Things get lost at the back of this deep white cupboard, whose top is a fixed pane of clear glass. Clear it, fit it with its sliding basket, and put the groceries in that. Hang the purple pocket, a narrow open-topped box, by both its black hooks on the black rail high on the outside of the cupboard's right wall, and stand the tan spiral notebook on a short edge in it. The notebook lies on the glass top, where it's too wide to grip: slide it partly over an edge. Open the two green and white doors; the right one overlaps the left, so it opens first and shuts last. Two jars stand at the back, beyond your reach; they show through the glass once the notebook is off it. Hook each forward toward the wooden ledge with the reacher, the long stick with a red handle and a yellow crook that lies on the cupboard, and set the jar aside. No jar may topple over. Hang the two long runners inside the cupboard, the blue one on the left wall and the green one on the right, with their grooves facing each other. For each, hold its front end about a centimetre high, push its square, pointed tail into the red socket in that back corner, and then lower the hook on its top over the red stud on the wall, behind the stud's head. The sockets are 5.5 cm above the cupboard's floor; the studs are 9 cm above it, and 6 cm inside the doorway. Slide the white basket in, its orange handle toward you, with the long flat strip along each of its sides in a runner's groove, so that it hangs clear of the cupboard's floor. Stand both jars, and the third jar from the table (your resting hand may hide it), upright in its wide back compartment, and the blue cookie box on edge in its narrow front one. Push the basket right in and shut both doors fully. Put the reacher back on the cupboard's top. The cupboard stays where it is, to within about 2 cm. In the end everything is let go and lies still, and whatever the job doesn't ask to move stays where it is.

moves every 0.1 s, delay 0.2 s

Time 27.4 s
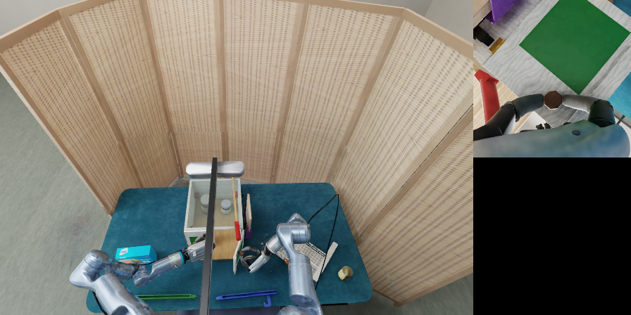C546 R510775365424532556474565428020e554685347 L466768377500562579600495504035e388695324

R502500499 L500501498
L500501498
hold
hold
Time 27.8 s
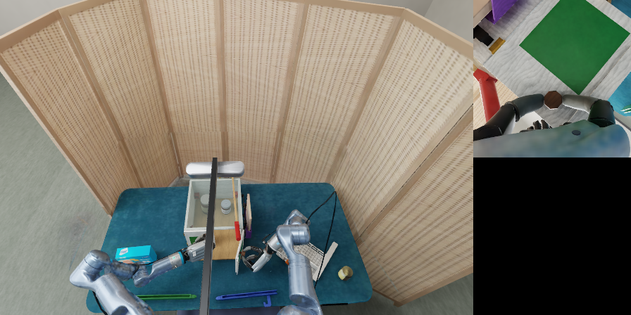C546 R512775365421533552479565427020e554688347 L465769377500562579600495504035e388695324

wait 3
R501500499500500500523 L501506507
R501500499500500500523 L501511514
R501500499500500500515 L500514518
R499499502501500501505 L499514518500500501500
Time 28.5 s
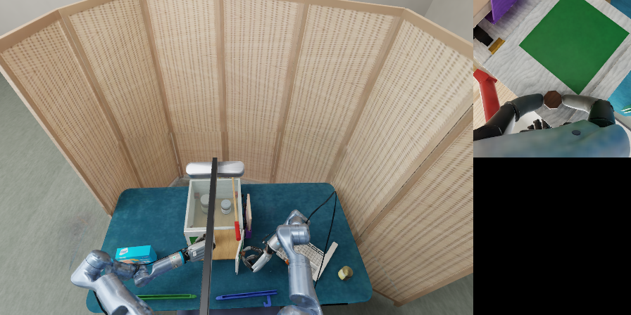C546 R512775365421533552479564426026e555688347 L466770378500562578600494504035e389696324

R509494495499502501540 L499508511500500501472
R519489487497504501540 L500502505501500501472
R518489486492509501540 L501500501500500500488
R509490490489513502531 L500500501500500500493
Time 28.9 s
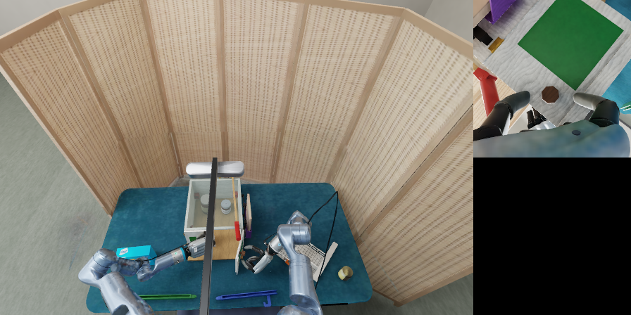C546 R514773362422534552477563425059e556687347 L465774383500563578600495504022e392699327

R503490493488514503520 L500500501500500500493
R503491494488514503508 L500500501500500500493
R502492494488514503500 L498500495499507500490
R501492495487514503500 L496500489498514501490
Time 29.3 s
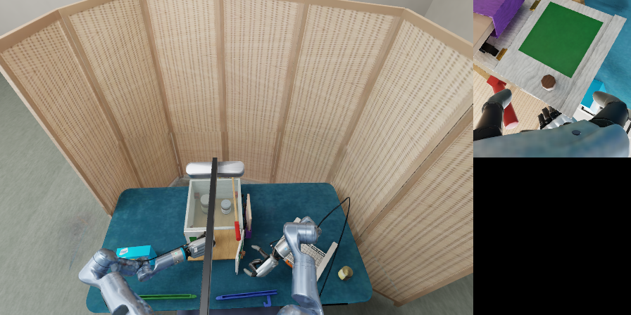C546 R518770358429541558465551421094e560683346 L466774383500563578600495504020e392699327

R500492496487514503500 L495500486498517501490
R499493497488514503500 L494500486498517501490
R498493498488514503500 L493500487498517501490
R498493499488514503500 L492500487498517502490
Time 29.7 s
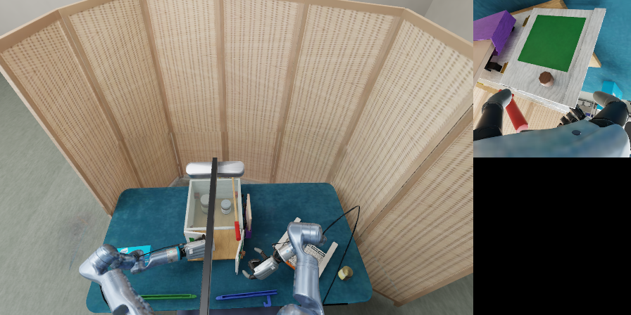C546 R519767354441552562446531422094e563682345 L464775379514565574599495486020e394696330

R497493500488514503500 L492500488498517501490
R497494500488514503500 L491499488498517501490
R497494501488514503500 L495499493499510501524
R497495501488514503500 L499499498500504500524
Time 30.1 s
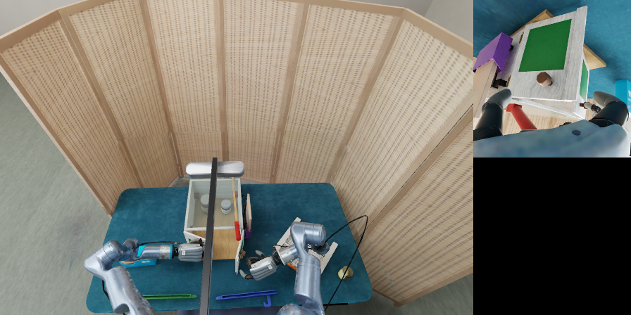C546 R517764352451563561431515430094e565681345 L461775373530569566593495463020e397696333

R497495502489514503500e509495496 L501500500500501500515
R497495503488514503500e510494496 L500500500500500500505
R497495504488515503500 L495489492497497500540
R497496504489514502500 L490477484494495501540
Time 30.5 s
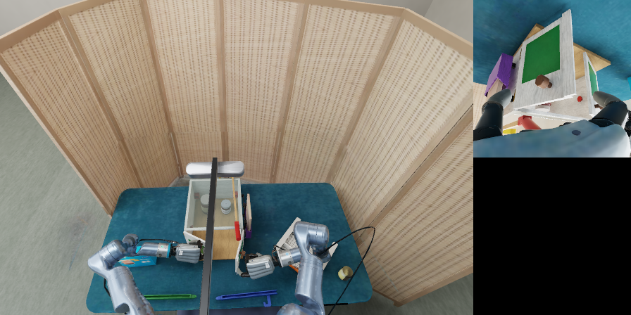C546 R516763352460571557419501441094e567680344 L460774372534569564590495457034e399697333

R499498503494509501500 L494483487495497500540
R499498504494509502500 L500488493491494500529
R499498504490512502500 L499488498487490501518
R499497504488514502500 L500485499486489502507
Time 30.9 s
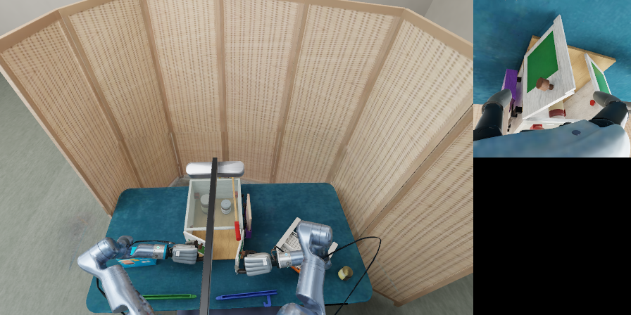C546 R515761352467580551410490458094e569678343 L458768368530574560593493463085e396687332

R499497504488514503500 L501488498485489502500
R499498504488514503500 L503489501485488502500
R499500505488515502500 L503491502486488503500
R499501505488515502500 L503493503487488503500
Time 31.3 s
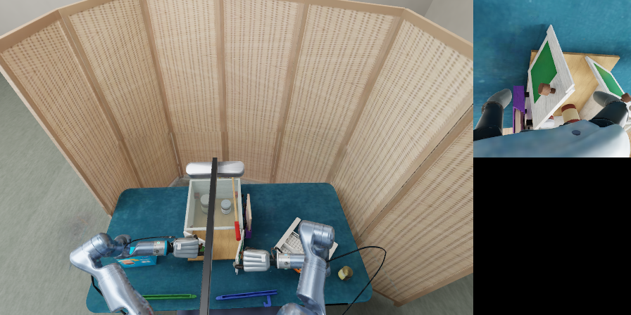C546 R514760352473587541404480478094e570678342 L457763368520586547597488481094e396676330

R499501505488514502500 L503495504487487503500
R499502505488514502500 L503496504487487503500
R498503505488514502500 L503496504487487503500
R497504505488514502500 L502498503488487504500
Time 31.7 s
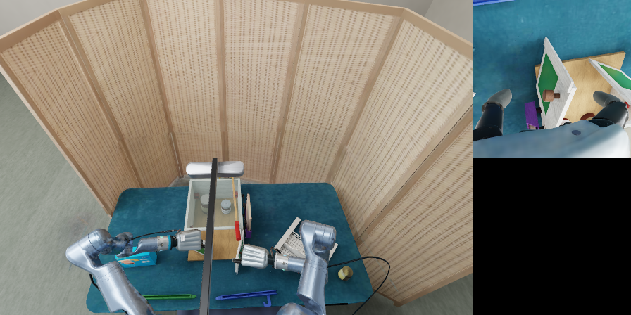C546 R514760353477593528403475503094e571677342 L458760370510594532599489503094e398667329

R496505506488514502500 L501499503488487504500
R496505506488514501500 L501500501488486503500
R496506505488513501500 L501500502489487503500
R497504503493508501500 L502500499493493502500
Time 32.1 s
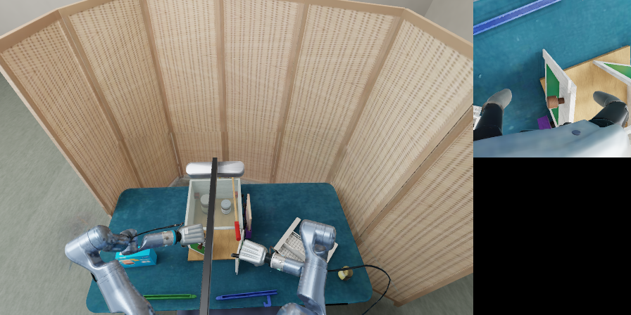C546 R512762354479597515407475527094e571676342 L459759372501599515597495525094e402660328

R497504504494507501500 L501500501495493502500
R496505503491509501500 L500501501492490503500
R497505503492509500500 L502500499492491503500
R498503502496504500500 L502500500492490503500
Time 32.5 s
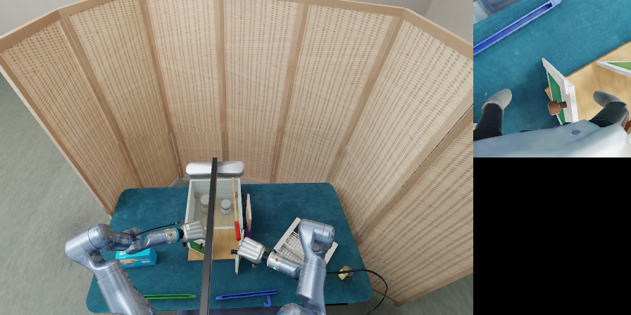C546 R511763355478597505412478542094e570676342 L459759373498600503592501539094e404656328

R499502501 L502501500490487503500
L502502500489486504500
L502502498489486504500
L501501499494492503500
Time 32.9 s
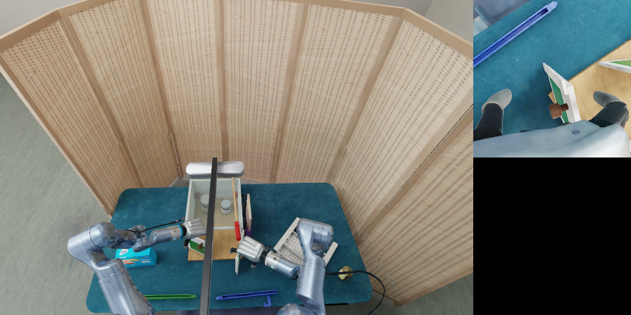C546 R510764356478598501415480548095e569675343 L459759373495599488583510554094e408653327

hold
hold
hold
hold
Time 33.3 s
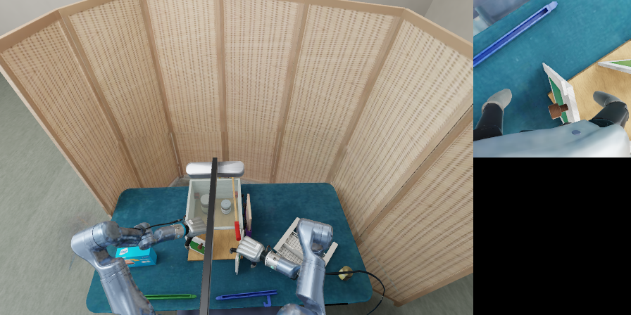C546 R510764356478598501415480548095e569676343 L460760373494598480577517561094e410651328

R500512500501501501500 L500513500
R501525500502501502500 L500526500
R510523497499501501500 L493524487
R519515495496501499500 L487513478
R528505493494500496500 L483506471
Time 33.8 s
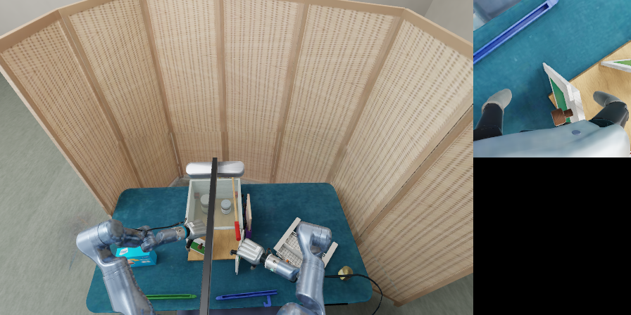C546 R511771356477597502415479548095e570682343 L459766372493598481578517561094e410654330

R534499493493500494500 L481502469
R536495497492500493500 L477500471498500500500
R536495499491500493500 L475500473
R537495505491500493500 L470501479
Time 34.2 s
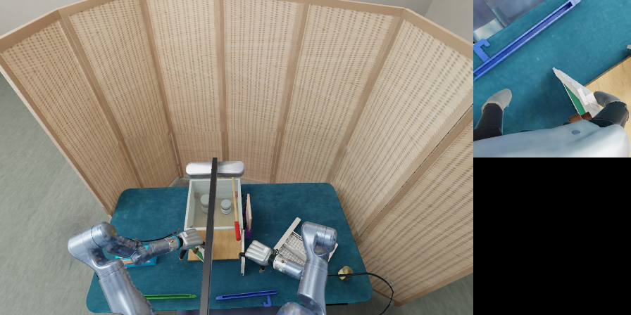C546 R522772353482598493415488551095e572678341 L453768362493598481578517560095e406655327

R536495508491500493500 L468501481
R535495513492500492500 L466500486499499501500
R534495515491500492500 L464500490
R532495519491500492500 L462500496
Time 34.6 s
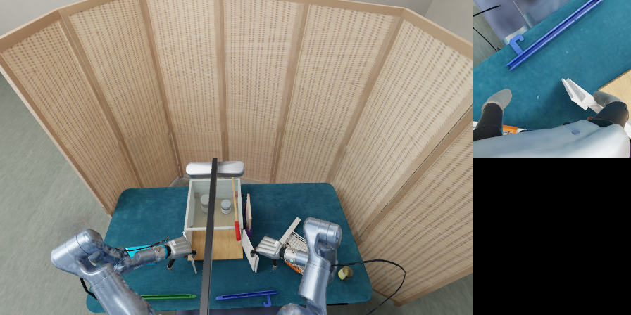C546 R535770355490597478415503552095e571668339 L442768352493598480579518559095e399653321

R530495522491500491500 L461500499499498501500
R526495525491500492500 L461500504
R524495527490501492500e490500504 L461500508
R519496526491501492500 L462500512
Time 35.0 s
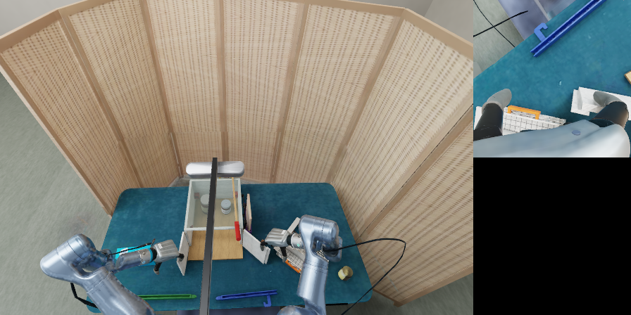C546 R547768363499593464417519552095e567663339 L428768349493597478578519559095e396653317

R516497526492500492500 L464500515500500501500
R507492507495499496500 L466500519
R500487489 L467500522500501502500
R496479482 L471500524
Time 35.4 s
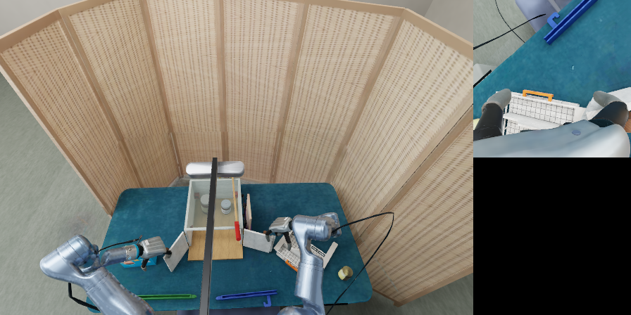C546 R553766374507588452421534551095e562663340 L414767354493597477578520559095e395656318

R497473487 L473500527
R499482493 L478500525500500501500
R500494497 L482500523
L494488504
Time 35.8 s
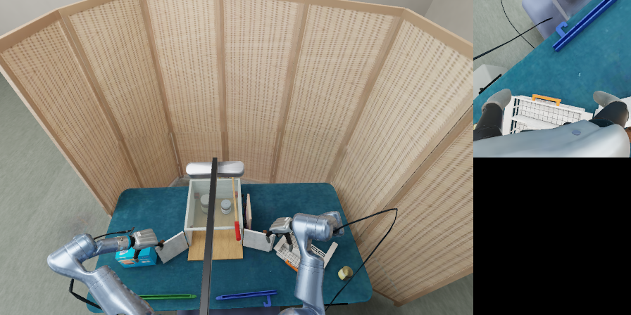C546 R552758369508587452420534550095e561657338 L404767363492597476578521559095e394660322

L503477487
L507480484
L517487494502503499500
L526488501505505499500
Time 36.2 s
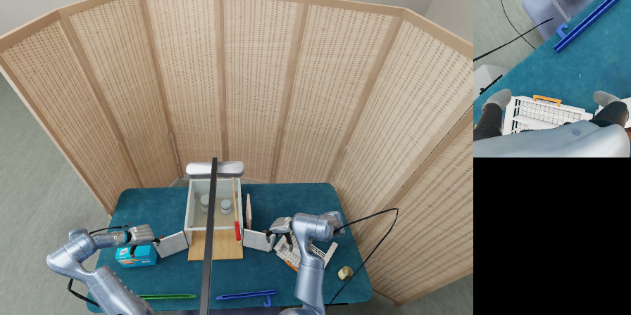C546 R552758368508587452420534550095e561656337 L402762364491597477578522559095e395658321

L535489506506505498460
L536494507506505498460
L536495507506506498470
L536495506505505498492
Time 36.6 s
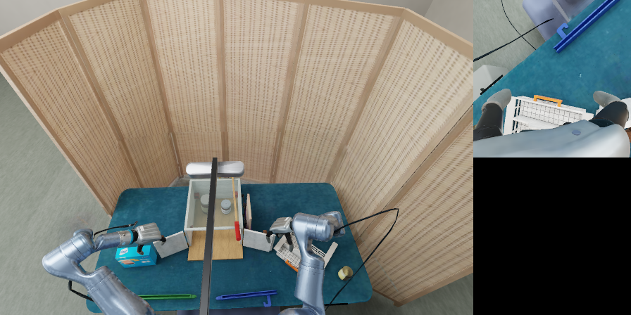C546 R553758368508587452420534550095e561656337 L412757365490598485582517555066e397653318

L535495507505505498500
L536495506506506498500
L536494506506505499500
L536494504505505498500
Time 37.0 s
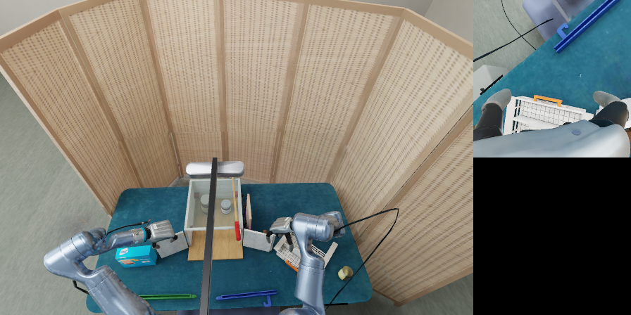C546 R553758368508587452420534550095e561656337 L424755368491599493585511551047e399651318

L536495504505505498500
L535495505505505499500
L536495504505506499500
L536495504505506498500
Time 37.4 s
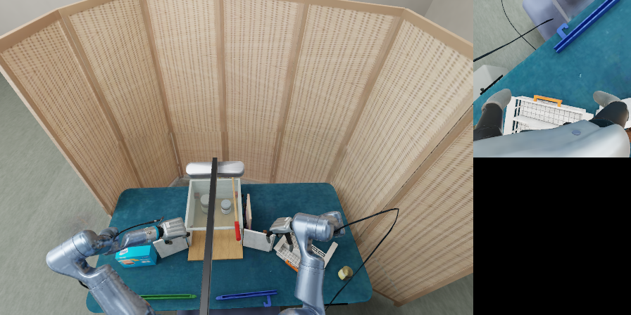C546 R553758368508587452420534550095e561656337 L440752372493600504589505545047e401650319

L536495503505505499500
L536495504505505499500
L537495502504506499500
L536495503505506499500
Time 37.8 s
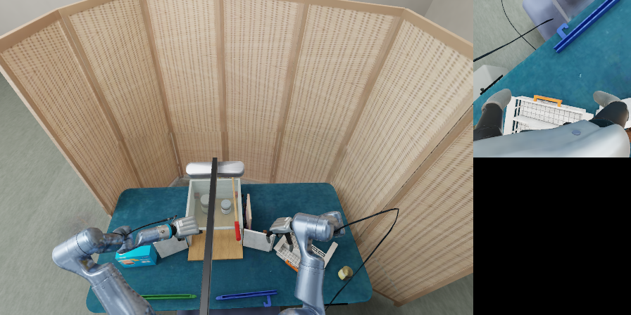C546 R553758368508587452420534550095e561656337 L453750375494599513592500538047e403650321

L536494504505505499500
L536495503504505499500
L537494503505506500500
L536494503505506500500
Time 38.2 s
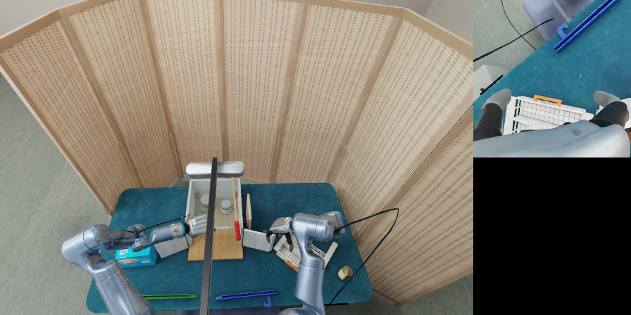C546 R553758368508587452420534550095e561656337 L467748378496598521595497532047e406651325

L536495502505506500500
L536496503505505500500
L537497502505505500500
L536497501506506501500
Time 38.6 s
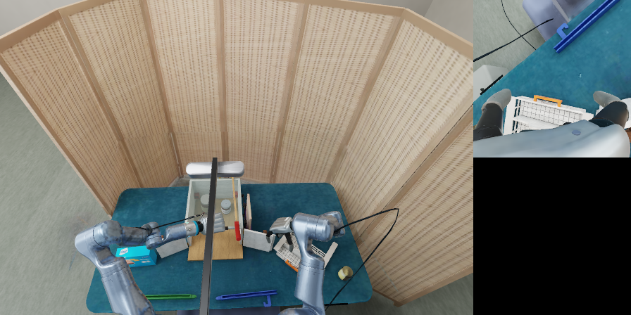C546 R553758368508587452420534550095e561656337 L482745380498596528597495524047e411653329

L522499500503504501500
L519501500503504501500
L520504501504503502500
L522504498503504501500
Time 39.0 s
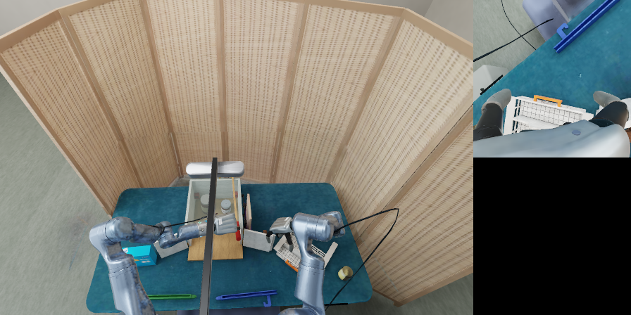C546 R553758368508587452420534550095e561656337 L493745381498594535598495518047e417655333

L513502498501503500500
L508504500502502501500
L509506499502502502500
L509507497501502502500
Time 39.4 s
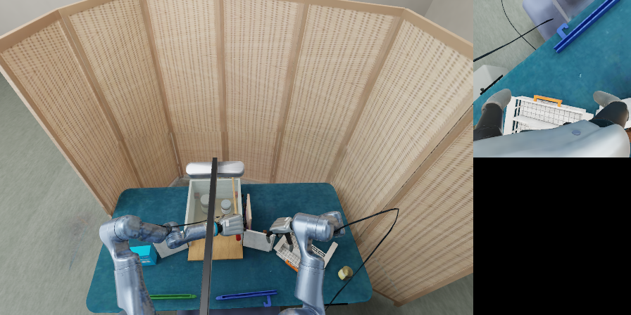C546 R553758368508587452420534550095e561656337 L500746381498592538599496513047e422656336

L507506499501502502500
L505506499
L505505499502502501500
L505505499
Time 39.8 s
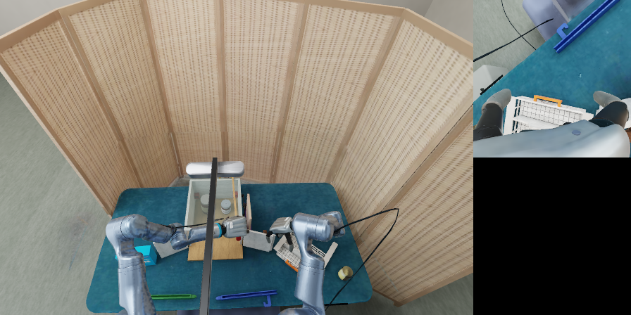C546 R553758368508587452420534550095e561656337 L503748381497592540599498511047e425657337

L505504498501501501500
L503502499
L502501499
hold
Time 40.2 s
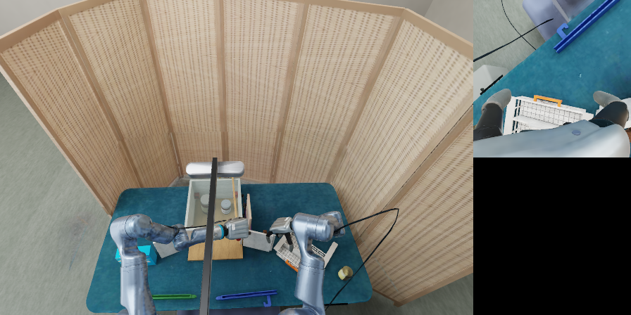C546 R553758368508587452420534550095e561656337 L505750380496591542600500509047e427658338

hold
hold
L499510504
L499519508
L497522510
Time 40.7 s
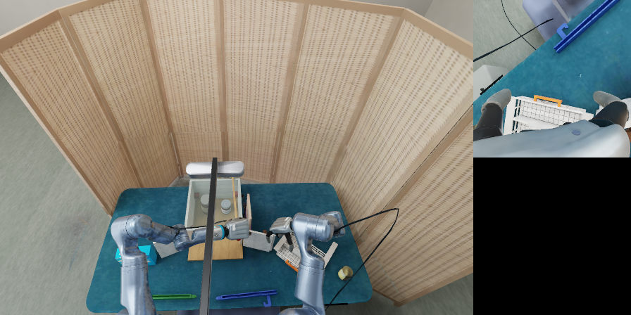C546 R553758368508587452420534550095e561656337 L506750380497591542600500508047e428659339

L498517510
L499509507
L499503504500500500460
L500500501500500500460
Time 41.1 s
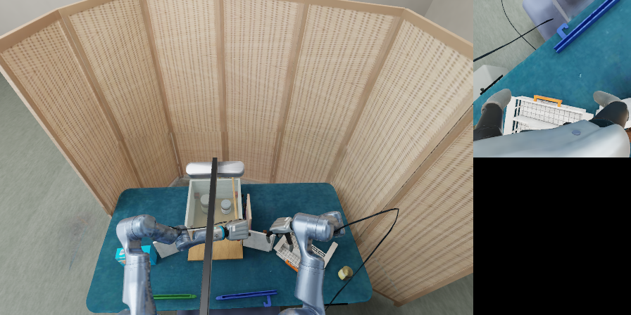C546 R553758368508587452420534550095e561656337 L505758383496591542600500508047e429665342

L499501500500500500483
L500501500500500500483
L500501500500500500483
L500488500
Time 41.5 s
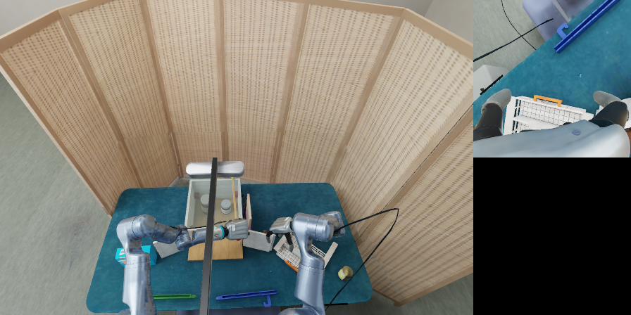C546 R553758368508587452420534550095e561656337 L505758384496591542600500508021e428665342

L500476500
L502480500
L501493499
hold
hold
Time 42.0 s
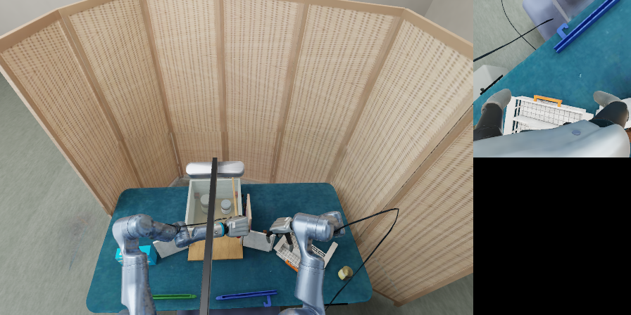C546 R553758368508587452420534550095e561656337 L505752384497590543600500508021e427661340

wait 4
L492503488502502499490
L484506476504505499490
L479509469504505499490
L480508469504505498490
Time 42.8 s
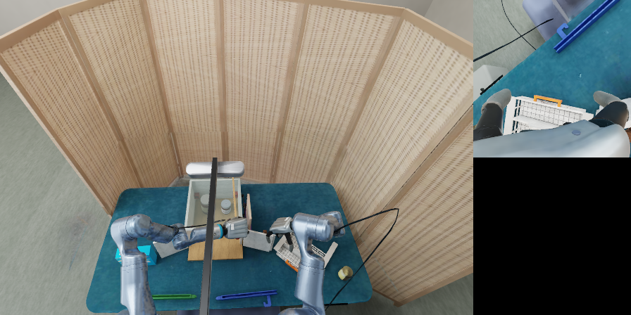C546 R553758368508587452420534550095e561656337 L503752381498589545600500505021e425661339

L480508469504505498490
L479509470504505499490
L479509471503505499490
L478509472503505499490
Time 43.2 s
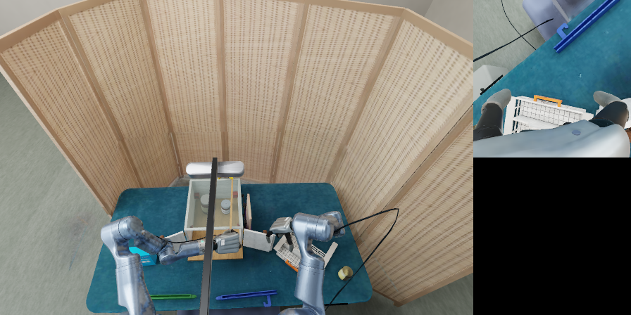C546 R553758368508587452420534550095e561656337 L496755370503586552600498498021e419664339

L477509472503505500490
L477509472503505500490
L477509473503505500490
L476510475502504500490
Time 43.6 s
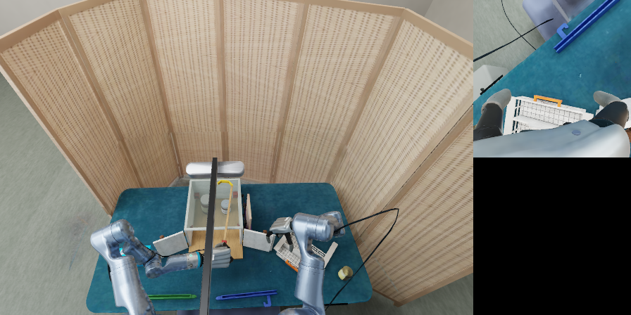C546 R553758368508587452420534550095e561656337 L487759357509582557599499487021e410669337

L476510474501505501490
L476510475501505501490
L475509476502505501490
L474509477502506502490
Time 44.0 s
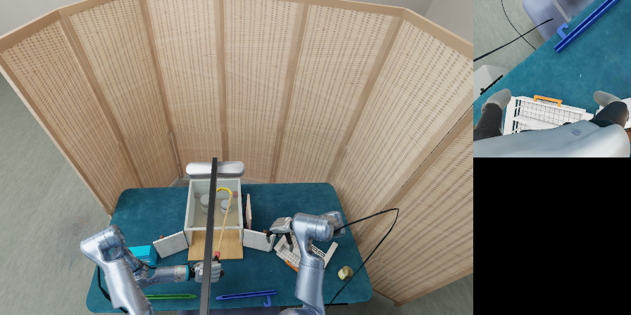C546 R553758368508587452420534550095e561656337 L479762345514580559598500478021e403673335

L474508477501507502490
L474507477501507502490
L474506477501507501490
L474506476500507501490
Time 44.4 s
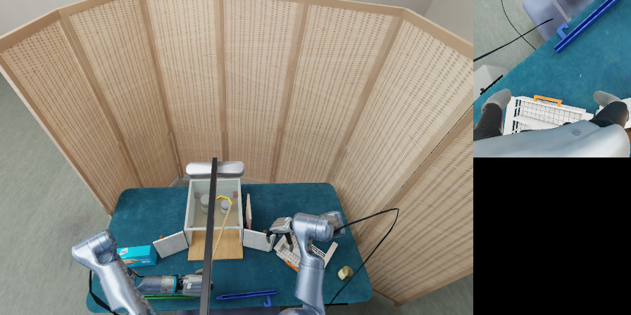C546 R553758368508587452420534550095e561656337 L469765334519578559595502468021e398674332

L474505476500508502490
L474504476500509502490
L475503476499509502490
L475504476499509502490
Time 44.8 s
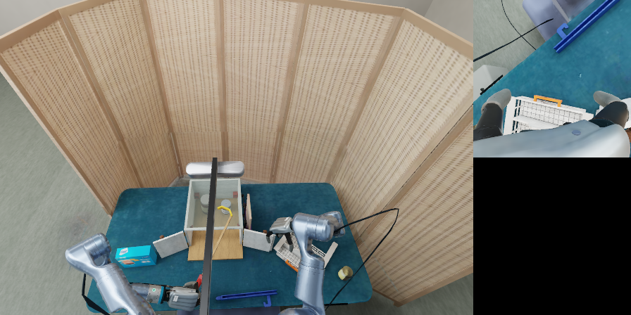C546 R553758368508587452420534550095e561656337 L460766323525578557590503456021e395675329

L475503476498508501490
L474503476498508502490
L474504476496507503490
L473505478494506503490
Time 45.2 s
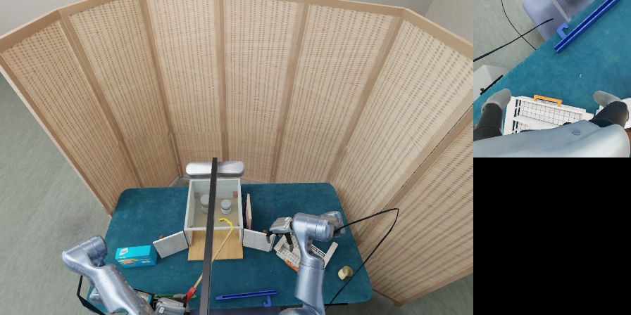C546 R553758368508587452420534550095e561656337 L450768312531580551583504444021e393675328

L472510483490502505490
L472514487487499507490
L492510504491494504490
L512505519495489502490
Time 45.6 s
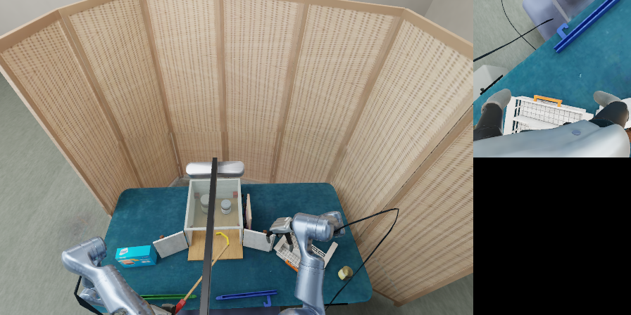C546 R553758368508587452420534550095e561656337 L441770304530586541579502439021e393676327

L526501524498488500490
L528499521500490499490
L528498522500490499490
L528498523500490499490
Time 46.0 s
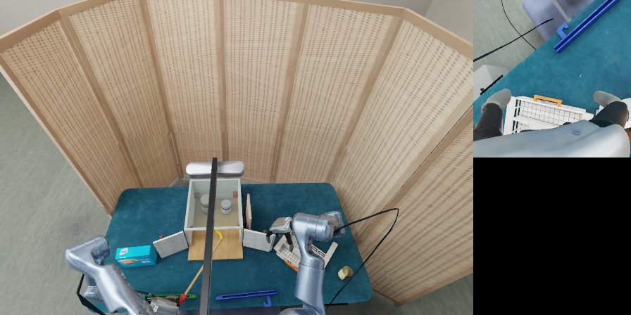C546 R553758368508587452420534550095e561656337 L444773311520591537587500451021e394677329

L528498523500490499490
L527499523500490499490
L526499523500491499490
L525499524500491499490
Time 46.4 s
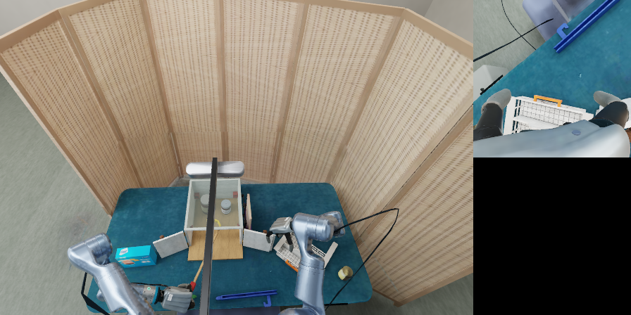C546 R553758368508587452420534550095e561656337 L452773320515591540593500464021e396676330

L524498526500491499490
L523498527500492499490
L520498528500493500490
L518499529500493500490
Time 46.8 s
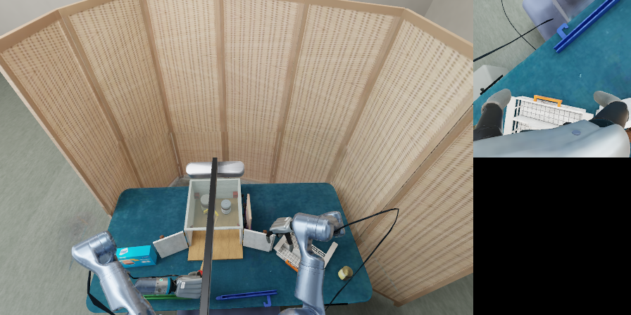C546 R553758368508587452420534550095e561656337 L462773333508590542598500481021e398676332

L516499530500495499490
L514499531500496499490
L511499535501496500490
L511499535501497500490
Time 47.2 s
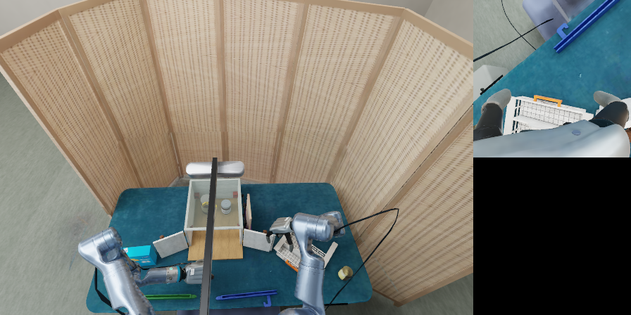C546 R553758368508587452420534550095e561656337 L468773346504591541600499491021e402675335

L507500521
L505500519501499500490
L505501520500498500490
L506499524
